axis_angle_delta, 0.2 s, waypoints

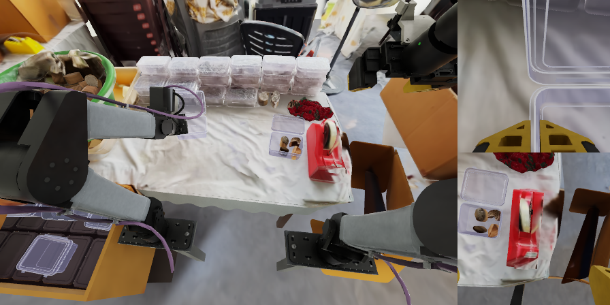R 275 -279 304, 43 -1 -90, 0 -100 1, 93. L 356 260 73, 69 21 -69, 23 -97 -6, 2. Camera -87 -14 550, 57 11 -82, 11 -99 -6

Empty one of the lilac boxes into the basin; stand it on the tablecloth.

right position: 0.0 0.0 0.0
left position: 0.7 -0.6 -1.7; rotation: -0.88 -0.45 0.16 2.9; gripper: 0.0
